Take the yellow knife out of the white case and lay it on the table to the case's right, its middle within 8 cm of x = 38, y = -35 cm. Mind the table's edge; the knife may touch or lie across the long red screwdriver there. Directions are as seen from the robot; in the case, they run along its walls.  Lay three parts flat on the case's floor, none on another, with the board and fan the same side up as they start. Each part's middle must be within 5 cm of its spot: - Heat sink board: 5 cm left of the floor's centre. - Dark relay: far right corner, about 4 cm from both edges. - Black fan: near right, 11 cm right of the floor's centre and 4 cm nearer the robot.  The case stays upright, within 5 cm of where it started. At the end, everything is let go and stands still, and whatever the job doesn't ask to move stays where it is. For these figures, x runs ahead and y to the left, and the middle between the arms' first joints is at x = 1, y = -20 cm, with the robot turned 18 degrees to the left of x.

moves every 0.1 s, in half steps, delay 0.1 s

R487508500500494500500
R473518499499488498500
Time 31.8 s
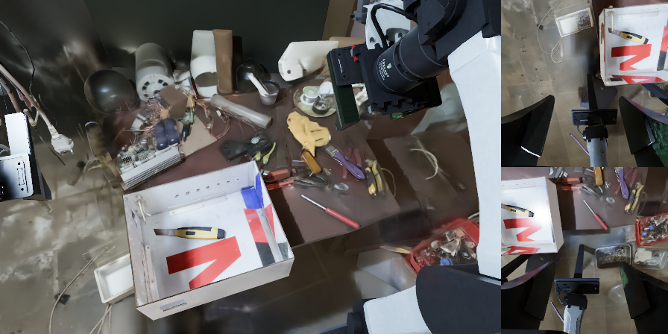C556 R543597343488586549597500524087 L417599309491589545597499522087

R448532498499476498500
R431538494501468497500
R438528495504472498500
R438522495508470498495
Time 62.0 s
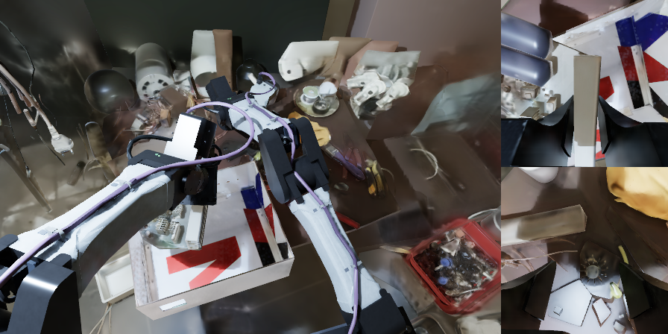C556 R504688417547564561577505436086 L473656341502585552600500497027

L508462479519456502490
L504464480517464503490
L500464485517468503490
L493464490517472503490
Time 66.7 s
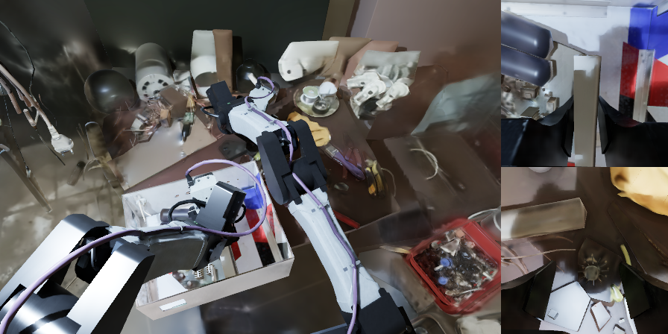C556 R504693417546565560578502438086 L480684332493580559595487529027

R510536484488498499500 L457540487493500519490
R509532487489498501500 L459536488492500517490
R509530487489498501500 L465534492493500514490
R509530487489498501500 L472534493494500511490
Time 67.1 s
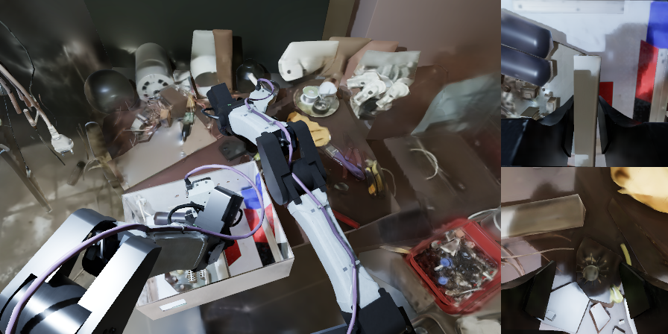C556 R504694416546565560578502438086 L476687331488581558596493529027

R509530487489498501500 L477530493495500509490
R508530485491498500500 L481532491494500507490
R507524486493498499500 L481534493496500506490
R508516490495500498500 L481532493495500504490
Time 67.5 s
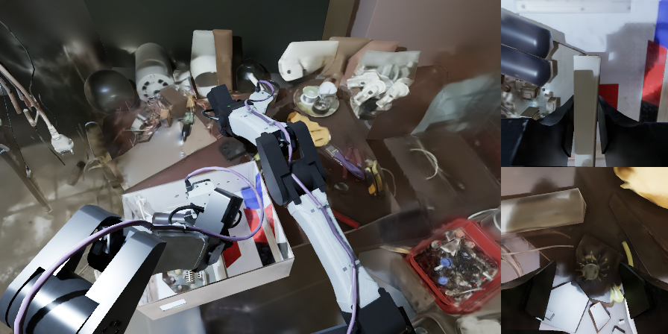C556 R504696415545567559579501439086 L475689331486581558596496529027

R505508497 L483534492495500504490
R505506497 L483532492495500504490
R505506497 L484530494495500504490
R505506497 L485526492495500504490
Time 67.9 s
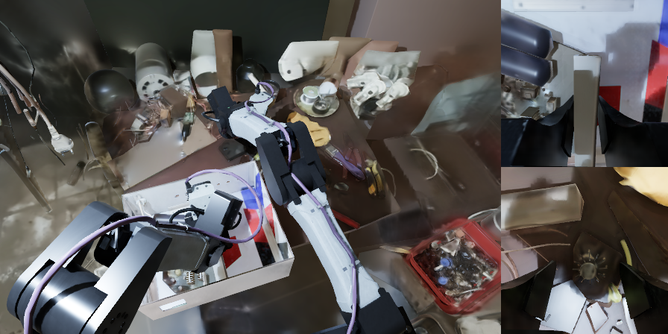C556 R504697415545567558579500439086 L475692331486580558596496529027

R505506497 L485522492495500504490
R505506497 L485520492495500504490
R505506497 L484520490494500505490
R505506497 L484520490494500505490
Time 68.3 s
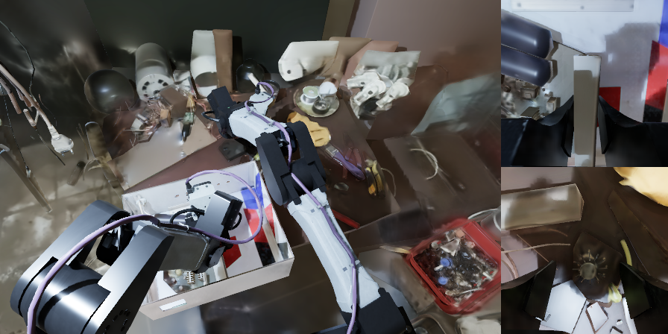C556 R504697415545567558579500439086 L475692332486580558596496528027

R505506497 L484518490494500505490
R505506497 L487516491
R503506497 L492510493
R503506497 L497508493
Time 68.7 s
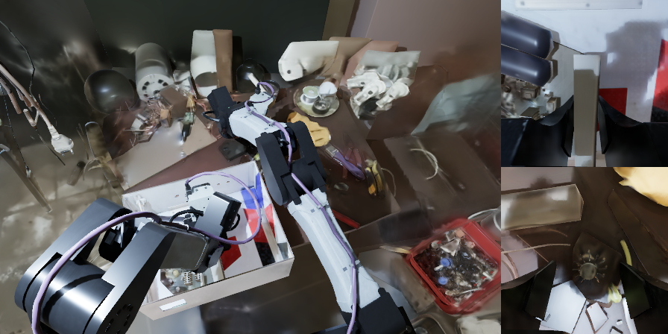C556 R504697415545567558579500439086 L473693331485581557596498528027

R503506497 L497508493
R503506497 L497508493
R503506497 L497508493
R503506497 L497506493
R503506497 L497506493497500499523
R503506497 L497506493497500499523
R503506497 L497506495497500499520
R503506497 L506500499
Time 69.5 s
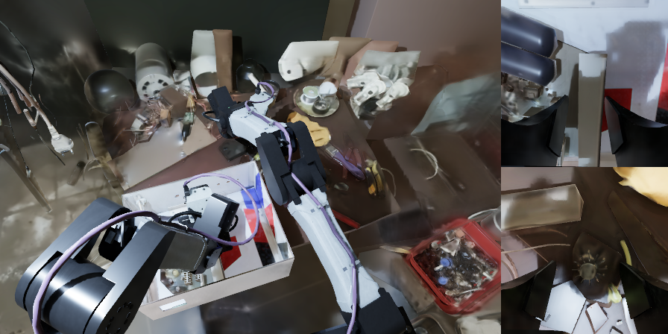C556 R504697415545567558579500439086 L472694331484581557596499529048

R503506497 L509498500
R503506497 L509498500
R503506497 L509498500
R502496499 L509478505
R501486502501500502500 L510458508505500496500
R500482504 L508430507
R499476507503500503500 L508400507
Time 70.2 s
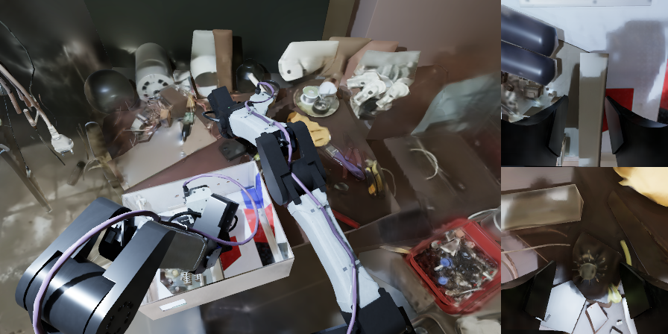C556 R504697415545567558579500439086 L472694330483581556596499529049

R501470506 L509386509503500497500
R502468508505502502500 L509384509
R503464507506502504500 L504390500
R506460508506502504500 L499394489
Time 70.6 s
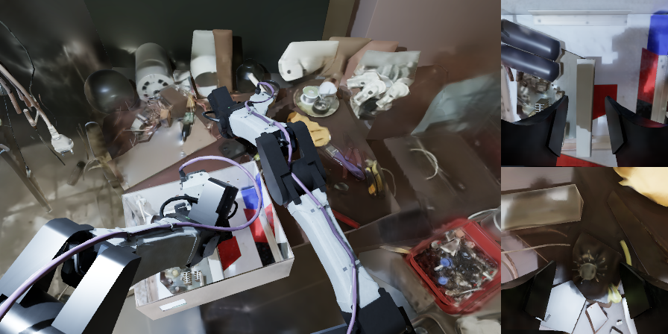C556 R504697415545567558579500439086 L473681332485580558596497529049

R506460508506502504500 L499418487
R502460510506502504500 L491416485496500500500
R499460512506502504500 L484412481493500499500
R496460511506500504500 L479396479493500499500
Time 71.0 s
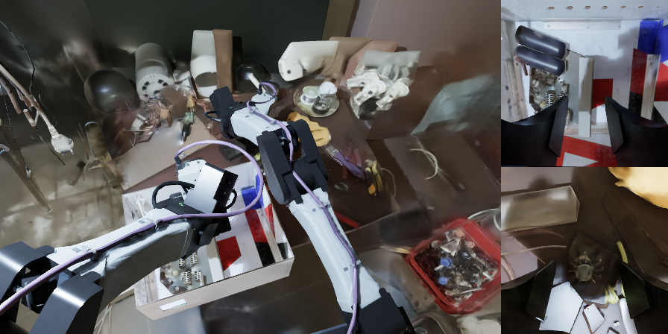C556 R505697414546568558579499439086 L472670332484580557596498529049

R494460511506500504500 L487408486
R494458511506500504500 L472420473494502496500
R494460511506500504500 L456434458489502496500
R494460511506500504500 L442430452487502495500
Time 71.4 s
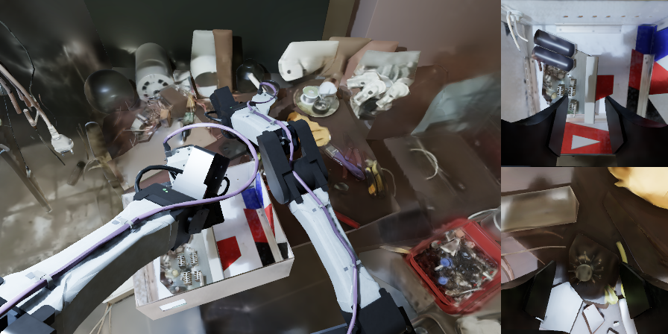C556 R506697414545568558579500438086 L468658330482582555595500530049

R492460512508500503500 L462438465490504493500
R489462510508500503500 L463448462490506493500
R485462509510500502500 L455460455488508492500
R485470509507500501500 L440462446488506492500
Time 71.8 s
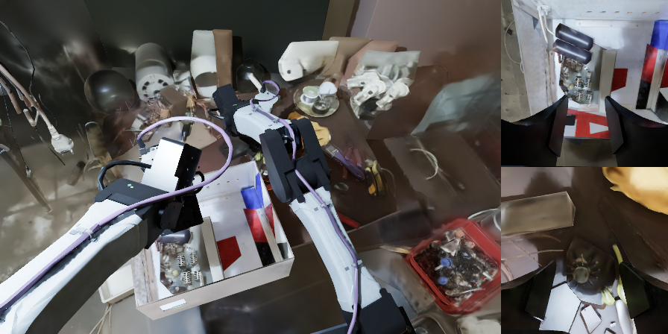C556 R507696415546568557578500438086 L460652326482584551595501532049

R492484506 L455464455492506493500
R495496503 L465474452490508493500
R493498503 L471486452488510492500
R493498503 L471490452488508492500
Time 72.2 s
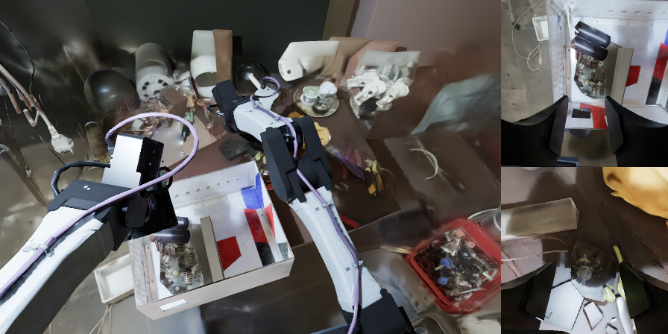C556 R507692415545568558578502438086 L450648321482586547594502533049

R493498503 L471488456490508493500
L482488462492508493500
R504508498 L488488466494508492500
R508510498 L494490468495508494500
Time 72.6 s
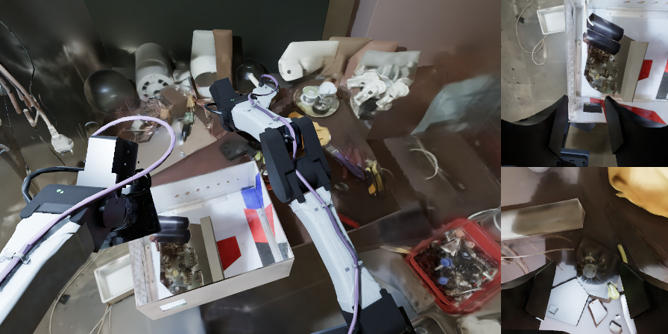C556 R505691416544567559578504438086 L444647318482588543594503534049

R508512498 L495488471495506494500
R505512497 L496488473497506493500
R505512497 L495488474497506493500
R505512497 L495486476498506492500
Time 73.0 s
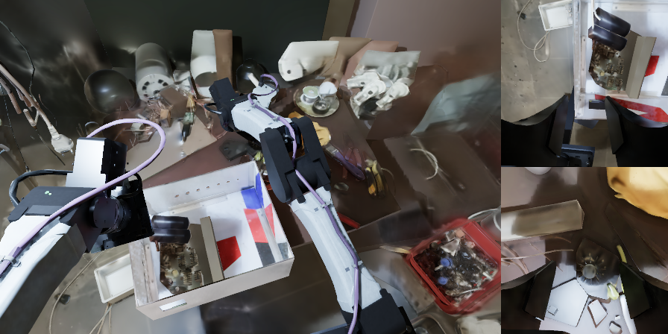C556 R505690416545567560578503438086 L441647315483590541594503533049

R504512498 L502486477499506494500
R504512498 L509486481499506494500
R504512498 L512488483499504494500
R504512498 L512488483501504493500
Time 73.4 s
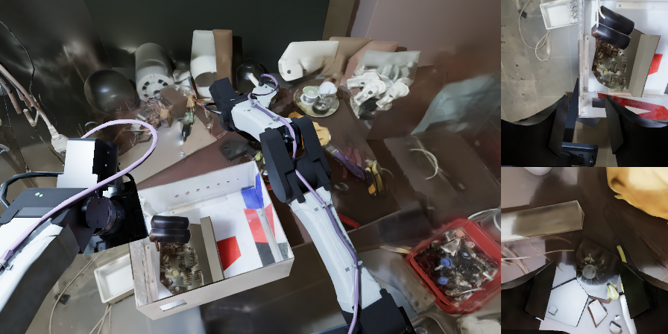C556 R505690416545566560578503438086 L439647314483590540595503532049

R505512496 L511488486501504493500
R503512497 L511488486501504493500
R503510497 L510490489502502495500
R503510497 L505496491
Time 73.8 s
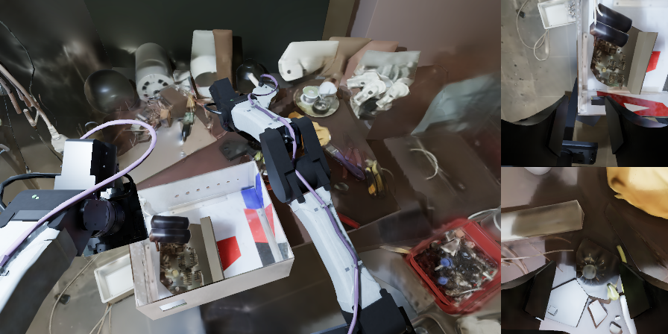C556 R505691416545567560578503438086 L440646313485590541595502531049

R501506497 L502500495
L501502497
hold
hold
